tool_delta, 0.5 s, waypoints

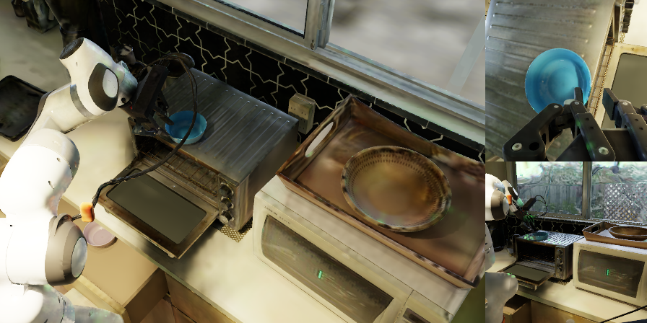R -206 993 986, 51 85 13, -35 34 -88, 32. Camera 1579, 0 75 66, 100 0 0

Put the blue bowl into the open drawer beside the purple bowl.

R498503548500500500499
